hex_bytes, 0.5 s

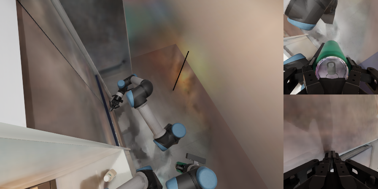R -311 1331 388, -44 0 -90, 90 0 -44, 1. L 250 895 -96, 0 100 0, 96 1 -30, 59. Camera 1546, 0 92 38, 100 0 0

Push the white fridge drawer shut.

7FF7DD835800800800FFE80481F808800800800C76
